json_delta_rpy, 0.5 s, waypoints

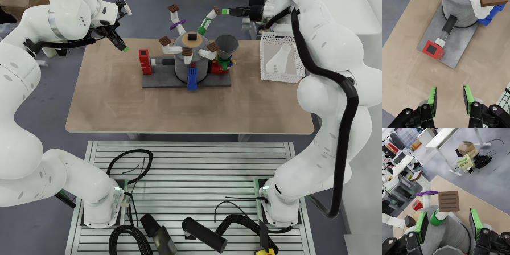R 713 -146 299, 39 87 -29, 71 -49 -50, 62. L 504 287 302, 23 -28 -93, -83 -55 -3, 41. Camera -192 25 1009, 43 -2 -91, 0 -100 2

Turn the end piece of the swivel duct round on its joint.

{"right": {"position": {"x": 2.3, "y": 3.9, "z": 0.6}, "rotation": {"roll": 0.1, "pitch": -0.6, "yaw": 0.1}}, "left": {"rotation": {"roll": 0.0, "pitch": 0.1, "yaw": 0.1}}}
